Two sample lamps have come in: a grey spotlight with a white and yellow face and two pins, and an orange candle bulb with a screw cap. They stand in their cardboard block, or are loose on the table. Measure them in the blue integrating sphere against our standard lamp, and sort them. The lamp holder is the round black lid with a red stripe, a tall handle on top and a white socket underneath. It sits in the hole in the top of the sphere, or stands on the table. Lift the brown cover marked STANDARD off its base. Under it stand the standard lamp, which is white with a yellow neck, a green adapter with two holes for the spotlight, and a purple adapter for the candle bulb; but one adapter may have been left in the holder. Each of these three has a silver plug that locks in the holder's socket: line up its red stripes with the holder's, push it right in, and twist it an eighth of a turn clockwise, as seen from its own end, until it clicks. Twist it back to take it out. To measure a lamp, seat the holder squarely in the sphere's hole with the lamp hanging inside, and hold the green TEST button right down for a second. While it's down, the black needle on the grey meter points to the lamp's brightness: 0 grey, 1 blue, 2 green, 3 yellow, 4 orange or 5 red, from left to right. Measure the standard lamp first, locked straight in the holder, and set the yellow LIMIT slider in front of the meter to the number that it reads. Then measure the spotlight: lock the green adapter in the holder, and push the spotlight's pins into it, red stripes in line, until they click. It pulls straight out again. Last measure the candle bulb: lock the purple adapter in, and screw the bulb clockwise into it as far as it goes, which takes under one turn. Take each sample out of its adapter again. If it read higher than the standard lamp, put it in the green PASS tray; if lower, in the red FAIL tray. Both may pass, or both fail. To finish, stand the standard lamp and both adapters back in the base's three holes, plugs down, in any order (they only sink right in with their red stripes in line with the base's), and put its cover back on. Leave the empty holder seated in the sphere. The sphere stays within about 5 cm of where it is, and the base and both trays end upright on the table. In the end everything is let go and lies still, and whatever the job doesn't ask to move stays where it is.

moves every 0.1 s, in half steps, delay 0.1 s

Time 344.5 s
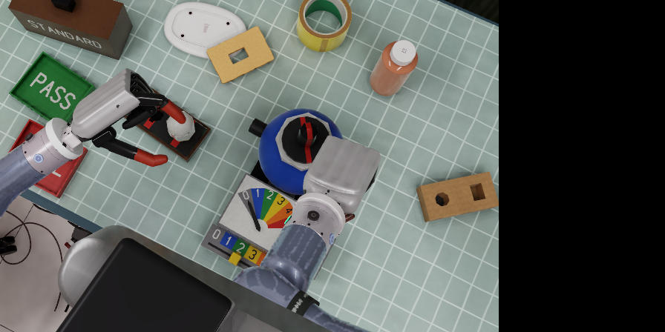C578 R527711294485599507548501588044e545636228 L475699303587505451543444571053e392667283

R482490554496514487506
R485492555495512485500
R487494564491516482500
R484496557496514487500
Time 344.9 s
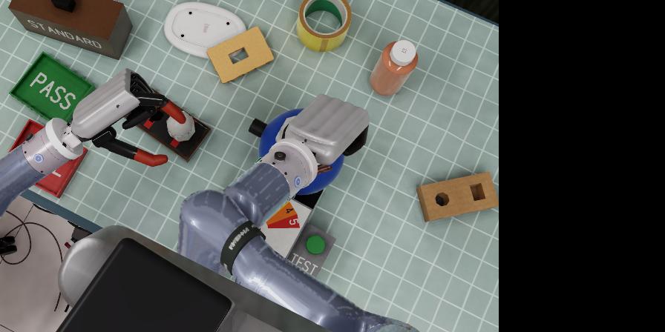C578 R525709306498600502557499582046e529640236 L475699303587505451543444571053e392667283

R485524532499508494500
R492544515
R493540508499500498500
R496530506
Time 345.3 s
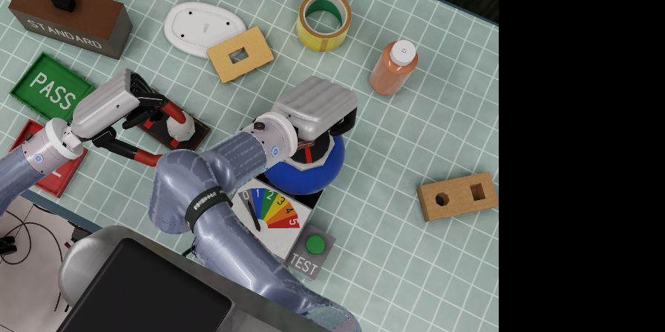C578 R523715311501600501561499580046e518646239 L475699303587505451543444571053e392667283

R497526504
R499524503
R499516503
R499512503
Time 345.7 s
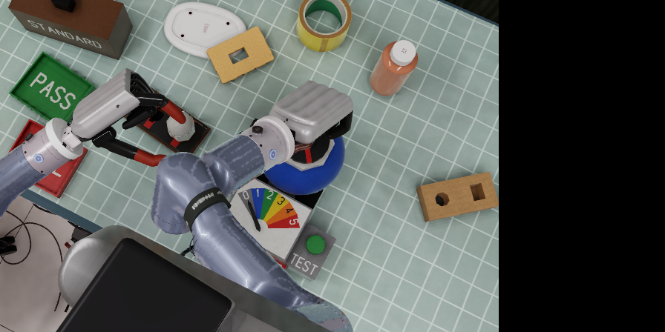C578 R523721311501600501561498580046e516650240 L475699303587505451543444571053e392667283

R498512501
R498512501
R499512503
R499512503
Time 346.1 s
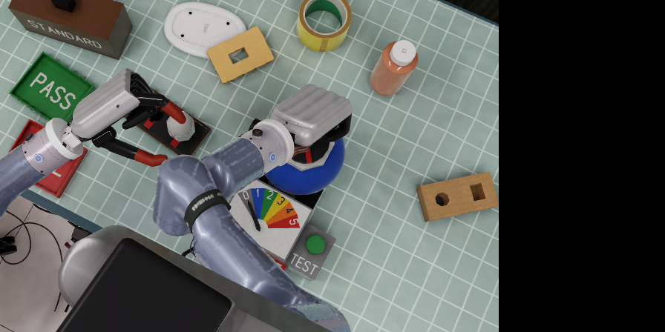C578 R523724311501600501561498580046e516652240 L475699303587505451543444571053e392667283

R499508503
R498502501500500500460
R498498501500500500460
R498498501500500500476
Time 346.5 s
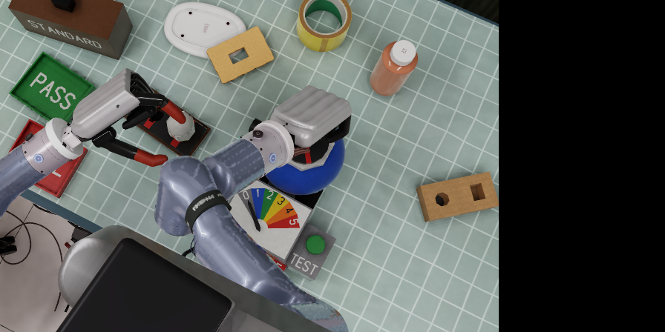C578 R523726311501600501561498579025e516653240 L475699303587505451543444571054e392667283

R496498502500500500480
R496498502500498500480
R496498502500498500480
hold
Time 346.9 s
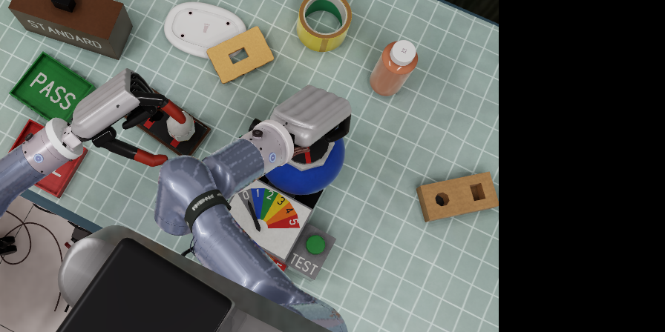C578 R523726311502600501560498580025e515654240 L475699303587505451543444571054e392667283

hold
hold
hold
R500474500
R500448500
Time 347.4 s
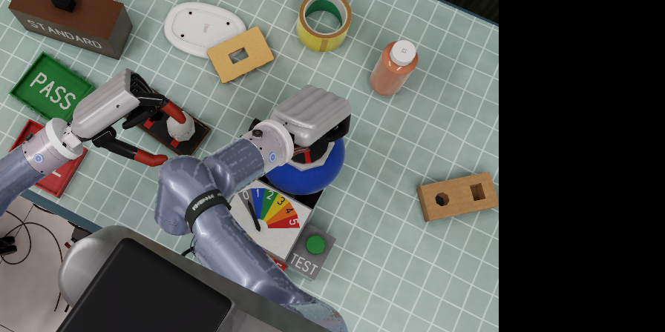C578 R523725311501600500560499580025e516653240 L475699303587505451543444571054e392667283

R501428502
R504424503
R503440501
R503440501
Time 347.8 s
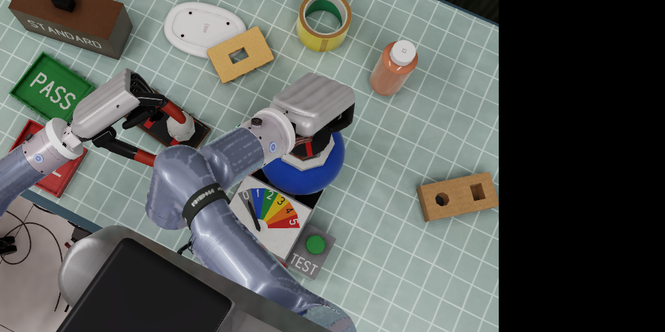C578 R523711312501600501560499580025e517645239 L475699303587505451543444571054e392667283

R502432499
R504438503
R504438500
R502432499
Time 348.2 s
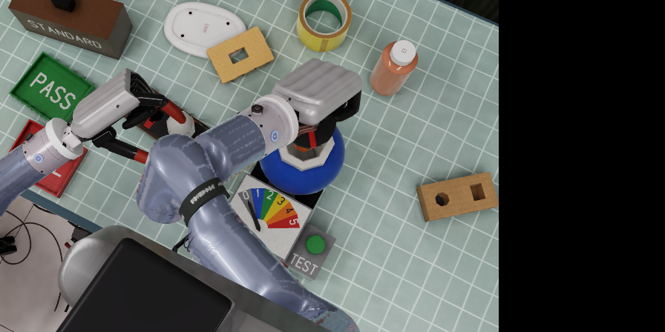C578 R522700311501600500560499580025e517638238 L475699303587505451543444571054e392667283

R503438501
R503456492502508513490
R504462480498514523490
R509478478499518530490
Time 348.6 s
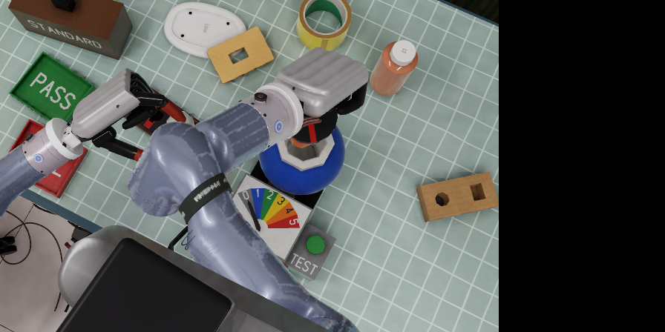C578 R522690310496600500562503579025e518634236 L475699303587505451543444571054e392667283

R505502475501518533490
R506514472499516534490
R508512471497516535490
R509510473497518535490
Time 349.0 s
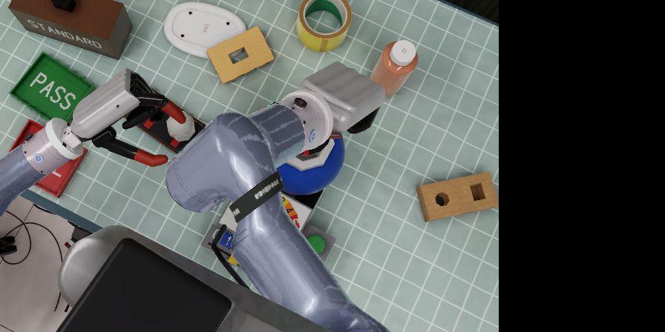C578 R522690305469595502568521570025e528631234 L475699303587505451543444571054e392667283

R507512474499518534490
R506512472499518534490 L504502498499498498500
R506512472496516533490 L509504496
R507512474499516534490e559520480 L511504495501498497500
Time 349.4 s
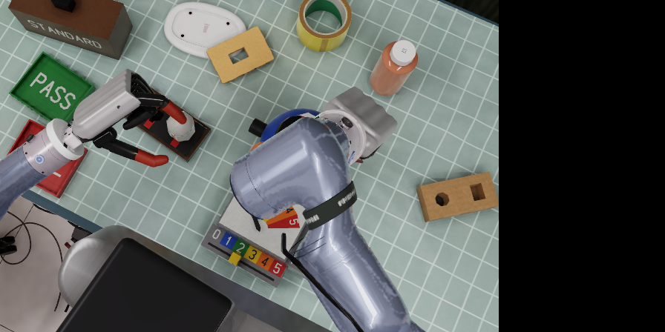C578 R523692300449586505569537562025e538632231 L476700303587505451543444571054e392668283

R505512475499518534490e562524476 L510504497
R508514471497518535490 L510502497501498497500
R506514472497516535490 L510502497
R506514472499516534490 L509502496500498496500
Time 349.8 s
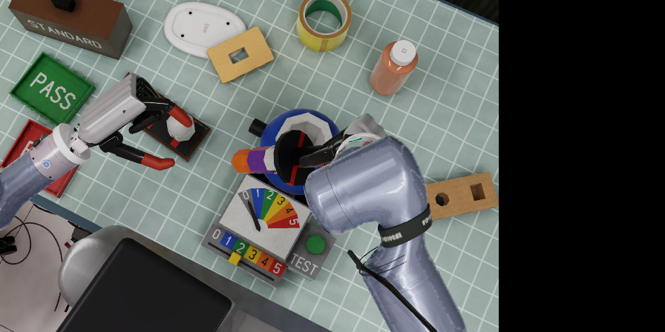C578 R523695294428569512563557552025e551637225 L478701302588504453541443571054e393670283

R505512475499518534490 L509504496
R505512473499516534490 L509504496501498497500
R504512476499516534490 L509504496
R505512473500516536490 L509504496503498496500
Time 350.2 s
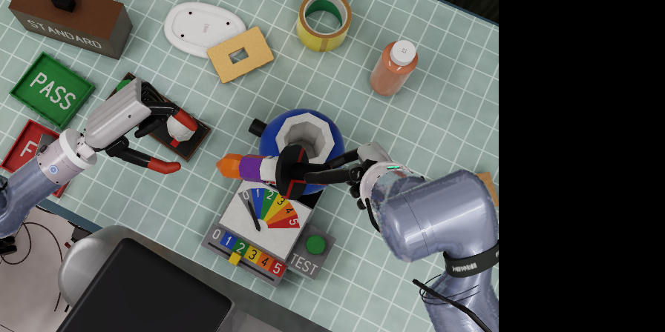C578 R524698289417552520555570546025e561642218 L479701301588503453540442571054e394672283

R505512473500518536490 L510504497
R505514473497518535490 L510504497
R503514474499516534490 L509504496501498497500
R502514477499516534490 L509504496
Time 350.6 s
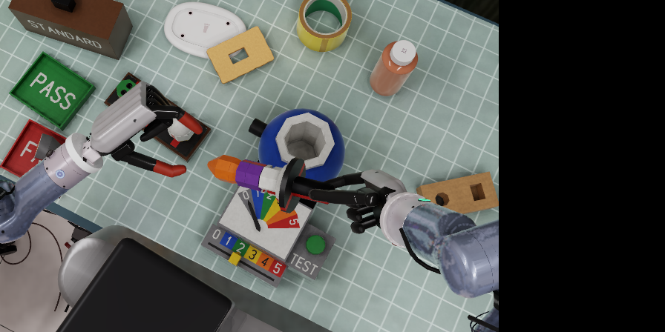C578 R525700284410530530541582539025e569649209 L481702300589503454538440571054e396675282

R502510481498514528490 L507502496
R501508484500510522490 L504502500501498497500
R498504492500506513490
R500504491499506512490 L503500501
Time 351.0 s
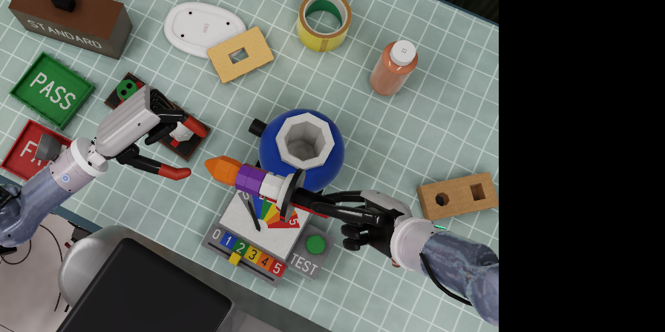C578 R525702281409515538529589536025e574657201 L482703300589502455537440571054e397677282

R497504490501506515490 L503500501
R500508487500508518490 L504502498
R500506487500508518490 L505502497501500497500
R500502491499506512490 L504500500
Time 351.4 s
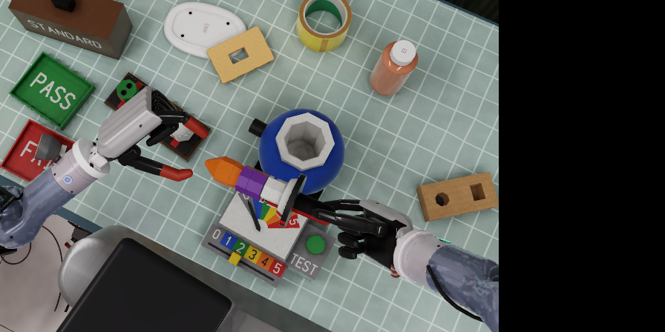C578 R525704278410504543520592534025e575661196 L483704299589501455536439571054e397678282

R499500498500502504490
Re498512501
Re498512501
hold
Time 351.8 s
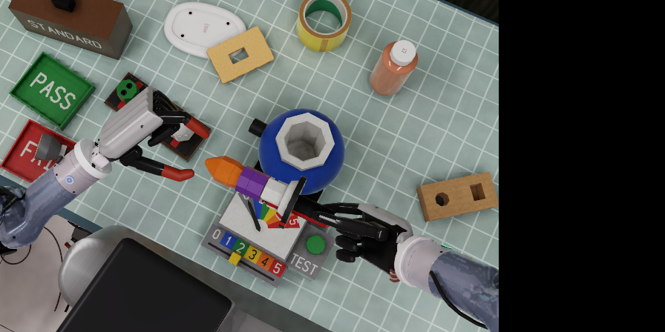C578 R525704278410502543519592534025e575663195 L483704299589501455536439570054e397678281

hold
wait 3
L513506487496498496500
L524512477493498490500
L522512478493500490500
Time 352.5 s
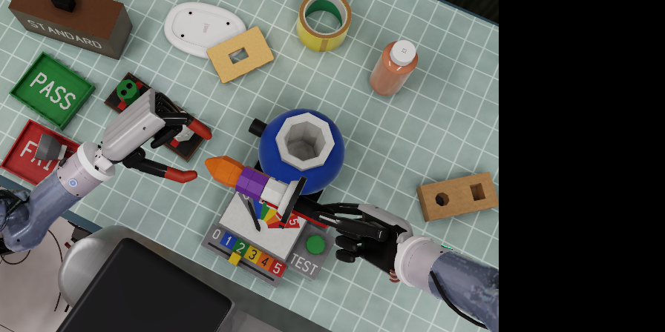C578 R525704278410502543519592534025e575663195 L485704298590498456534439571054e398680281

L518506487
L518500491
L518498491
L511500495
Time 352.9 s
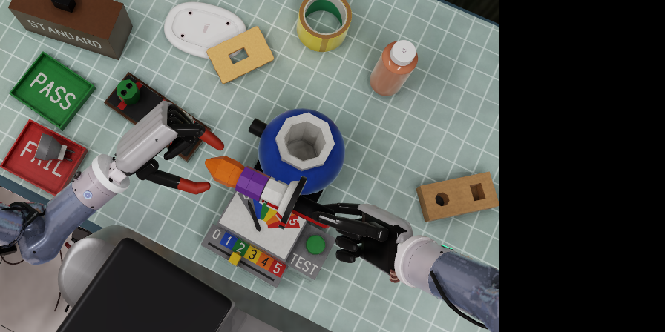C578 R525704278410502543519592534025e575664195 L489705295590494456532439573054e401684280

L509500496
L511500495
L514500493
L514502493
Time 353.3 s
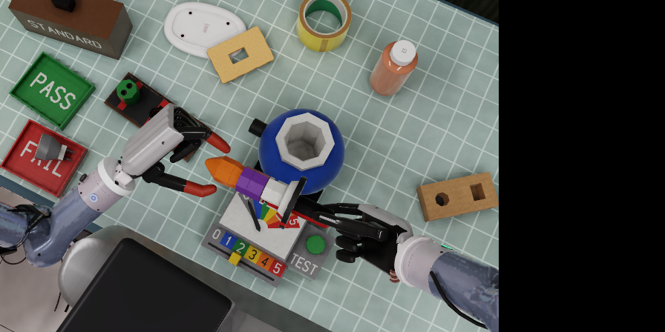C578 R525704278410502543519592534025e575664195 L491705294590494456532439573054e402685280

L513502494
L507500496498500501460
L502500499498500501460
L500500500500500500471
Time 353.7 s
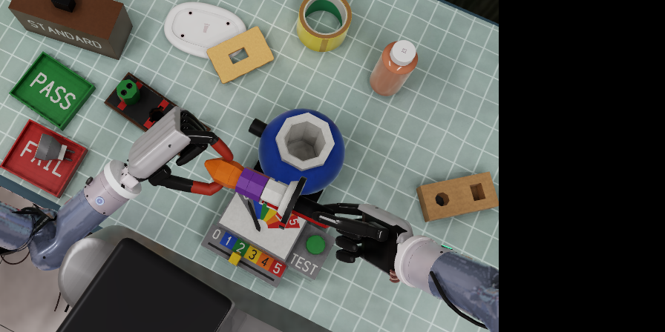C578 R525704278410502543519592534025e575664195 L493705293590494456532439573034e404685280

L500502500501500502471
L500502500501500502471
hold
hold
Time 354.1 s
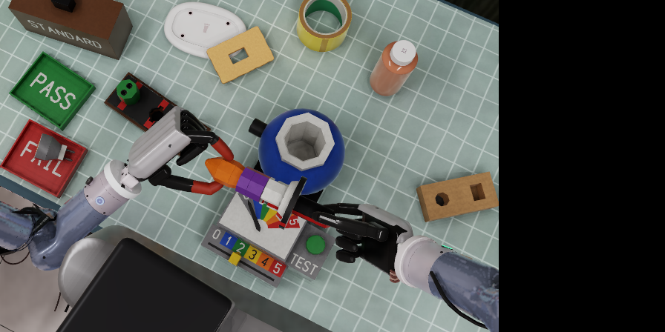C578 R525704278410502543519592534025e576664194 L493704293590494456532439573034e403684280

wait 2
R500500500509500496490 L500502500486500507490
R500498500521500492490 L500502500471500514490
R500498500524500490490 L499500498466500517490
R501498502523500488490 L498500501466500517490
R501496502525500488490 L498500501463502516490
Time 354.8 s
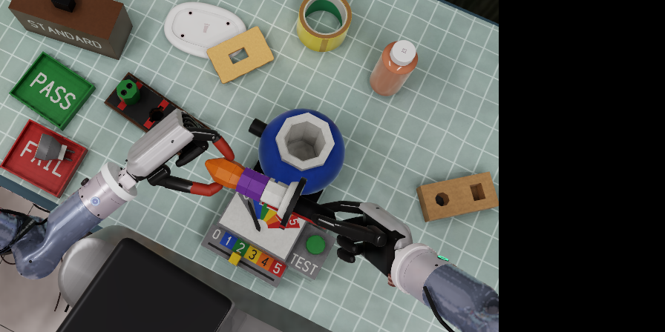C578 R525704277410502543524586545025e576666189 L493705293590494457537457583034e400677283

R501496502526500489490 L498500501465502515490
R502498504526500489490 L497502499466500517490
R502498504526500489490 L498502501466500517490
R501496502526500489490 L500500500466502517490
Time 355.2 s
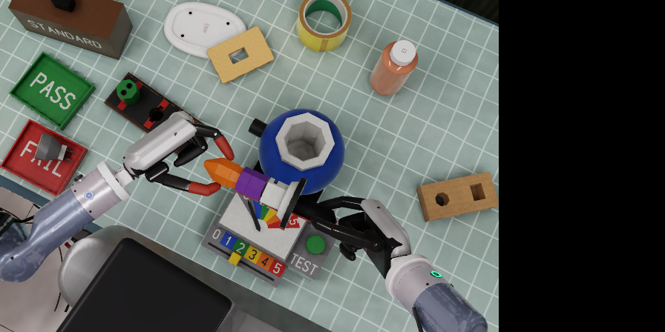C578 R525704277410502543531573561025e577671180 L493705293591494458541487590034e398663286

R502494504526500489490 L502498499466502517490
R500494504526500489490 L499500498466502517490
R499496503524500490490 L499498498468502516490
R499496503524500490490 L501500497468502516490
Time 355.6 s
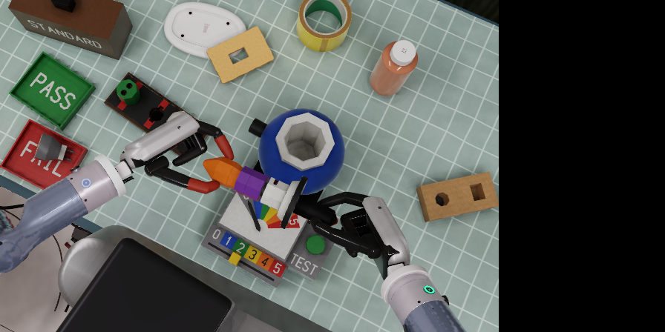C578 R525704277410502543536560572025e575675174 L493705293591494459542512590034e398649287

R499496503526500489490 L501498497466502517490
R498496501526500489490 L500498496466502517490
R498496501524500490490 L500498496469504518490
R499496503524500490490 L502498495469504518490
